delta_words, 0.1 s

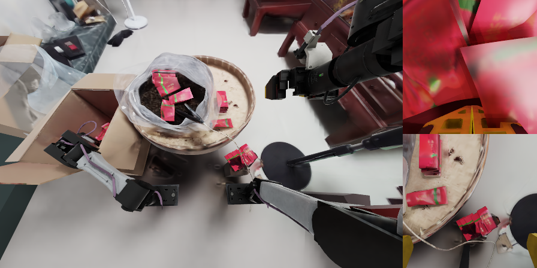R 256 262 251, -3 89 45, 100 1 4, 94. L -675 826 241, -31 94 14, 25 -6 97, 0. Camera 990, 1 91 41, 100 -1 0

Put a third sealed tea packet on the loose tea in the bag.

R right 0 L right 18 down 11 near 5 tipnear 1 tipright 3 open 1
